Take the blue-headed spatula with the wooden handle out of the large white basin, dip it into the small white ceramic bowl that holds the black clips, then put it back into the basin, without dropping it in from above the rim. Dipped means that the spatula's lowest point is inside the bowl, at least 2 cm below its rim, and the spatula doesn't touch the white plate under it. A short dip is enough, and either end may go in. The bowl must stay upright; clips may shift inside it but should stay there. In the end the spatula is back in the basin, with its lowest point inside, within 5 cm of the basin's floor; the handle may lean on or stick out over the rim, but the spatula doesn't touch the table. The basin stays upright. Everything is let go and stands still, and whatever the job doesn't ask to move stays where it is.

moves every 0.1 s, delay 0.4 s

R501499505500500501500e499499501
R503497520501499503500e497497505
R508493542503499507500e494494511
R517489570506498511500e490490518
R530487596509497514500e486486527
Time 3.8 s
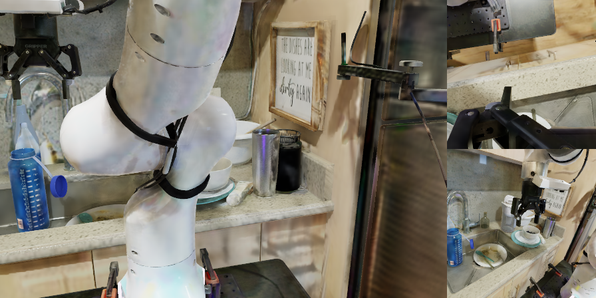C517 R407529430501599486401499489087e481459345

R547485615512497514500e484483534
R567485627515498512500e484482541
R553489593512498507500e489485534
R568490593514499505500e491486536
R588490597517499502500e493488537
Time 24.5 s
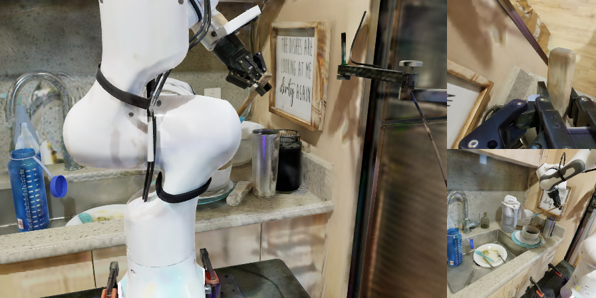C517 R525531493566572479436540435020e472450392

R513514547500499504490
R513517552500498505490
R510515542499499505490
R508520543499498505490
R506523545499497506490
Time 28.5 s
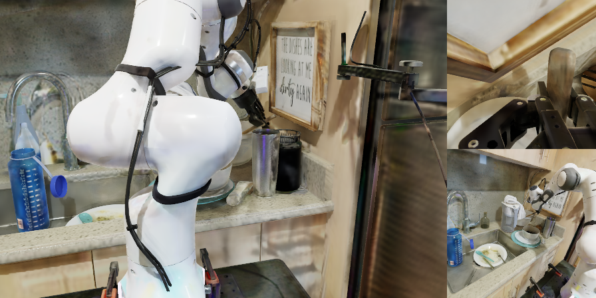C517 R535573569557577529489542410020e480477443

R501510502
R501509502
R501506502
R501503503
R500500503
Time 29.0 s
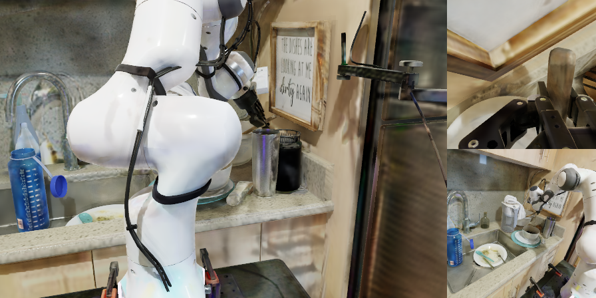C517 R535574569557577530491542410020e480477443

R500500502
hold
hold
hold
hold
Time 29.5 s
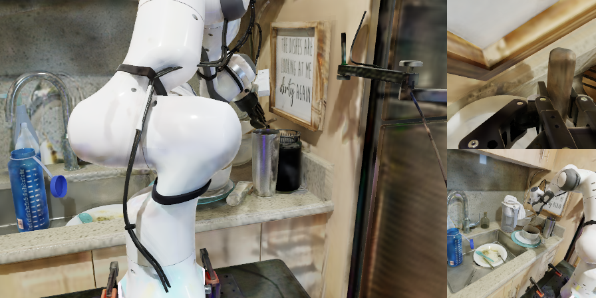C517 R535576569555578530492541409020e481478444

hold
hold
hold
hold
R500500499499501500522
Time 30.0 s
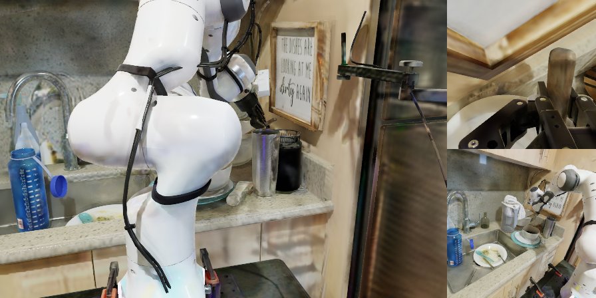C517 R535576570555577531492542409020e481478444

R500500499499501500522
R500500499499501500522
R499501499499501501514
R499502499500500501505
R499502499
hold
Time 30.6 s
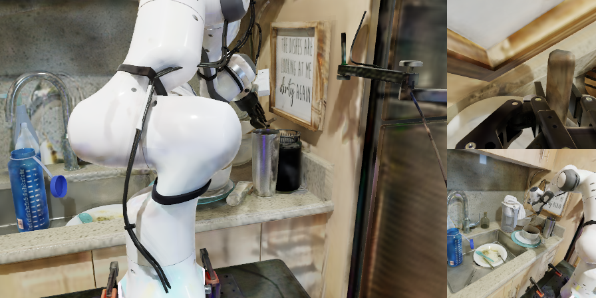C517 R535576570556577531492542409028e481478444

hold
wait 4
R487482493500500500515
R474465486500500500515
R463448479500500500540
R457437469499501500533
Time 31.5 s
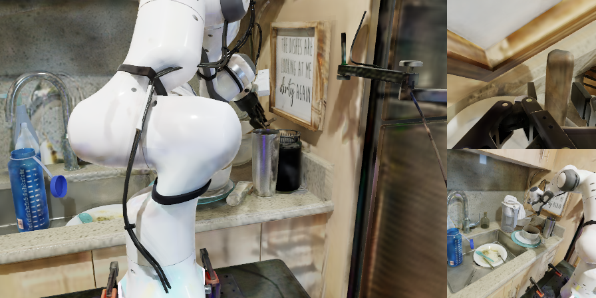C517 R535576570556578530491541409042e481478444

R467451469498501500530
R480470472498501500523
R492489478498501500515
R499500483498501500505
R500503486
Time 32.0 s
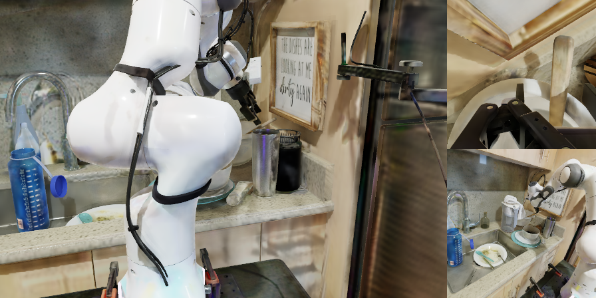C517 R528566570555577532492543410064e479473440

R501500489
R501497491
R501495494
R501495496
R501497498
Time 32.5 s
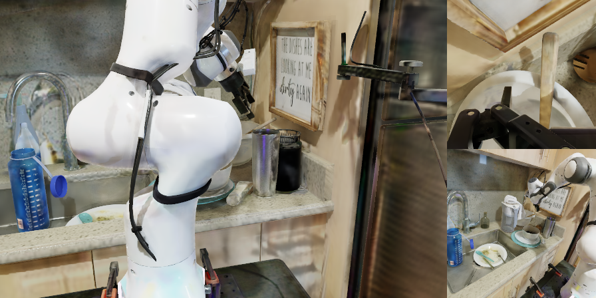C517 R523559565555578531492542410087e477468434

hold
hold
R499501501
R499501502
R499501502
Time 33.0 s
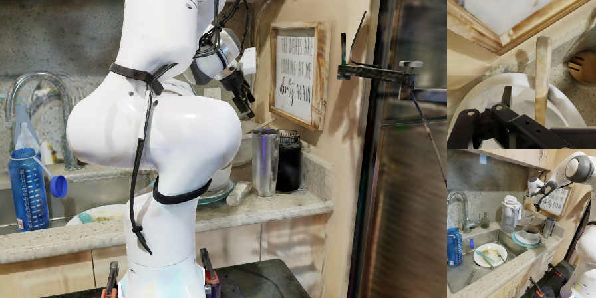C517 R523558563555578530491541409087e477466433

R500501502
R501501502
R501501502
R501501502
R500501502
R500501502
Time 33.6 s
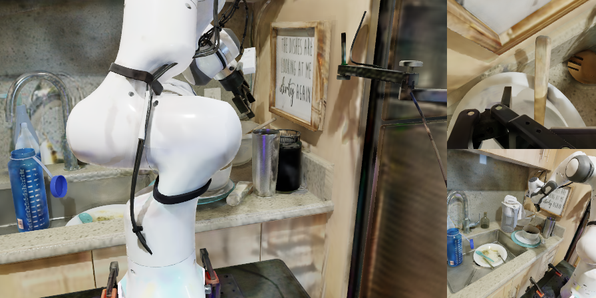C517 R523558562555578530491541409087e476466432

R500501502
R501501502
R501501502
R501500502
R501500502
R501499502
R501499502
R501499502
R500499502
R500499502
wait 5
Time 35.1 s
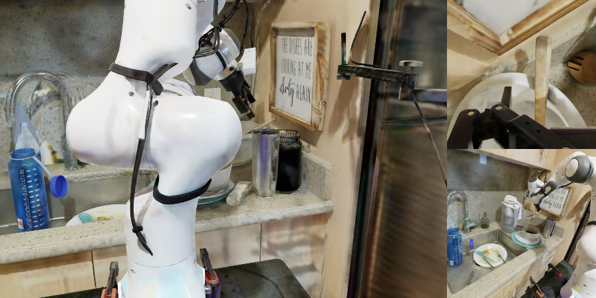C517 R523558563555578530491541409087e476467433

hold
hold
hold
hold
hold
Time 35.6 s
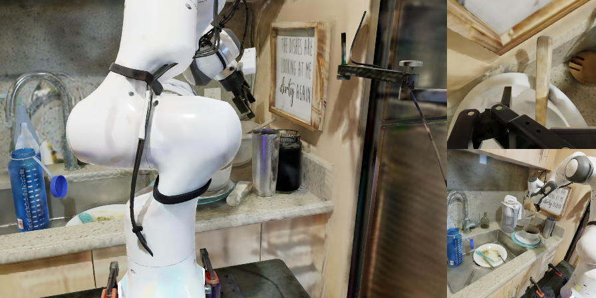C517 R523558563555578530491541409087e476467433

done
